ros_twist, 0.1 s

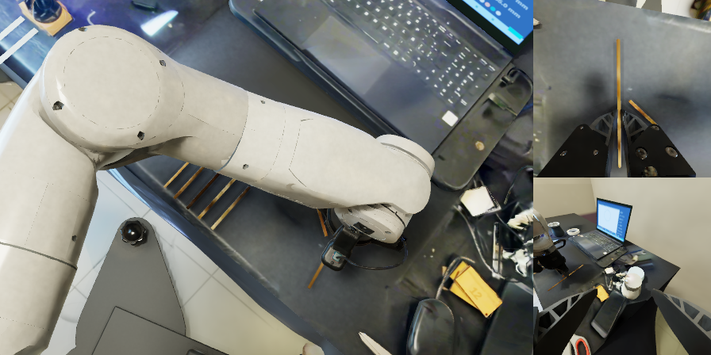R 250 -417 250, 76 26 -60, 35 -94 3, 82. L 344 -78 13, 0 0 -100, 21 98 0, 3. Camera 138 50 862, 27 1 -96, 32 -94 8

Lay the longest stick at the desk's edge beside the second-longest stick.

right_twist: {linear: {x: 0.000, y: 0.000, z: 0.000}, angular: {x: 0.00, y: 0.00, z: 0.00}}
right_gripper: {position: 0.082}
left_twist: {linear: {x: 0.001, y: -0.003, z: 0.033}, angular: {x: 0.00, y: 0.00, z: 0.00}}
left_gripper: {position: 0.000}
